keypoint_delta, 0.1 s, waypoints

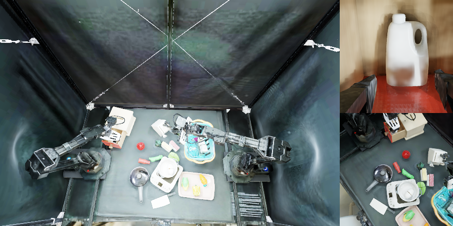R 29 966 369, -76 59 26, -34 -1 -94, 0. L -359 1150 376, 1 99 13, 97 2 -23, 45. Camera 1229, 2 89 45, 100 -2 0

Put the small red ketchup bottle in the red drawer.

R500500500501499503498499495 L511455502508498500499500504
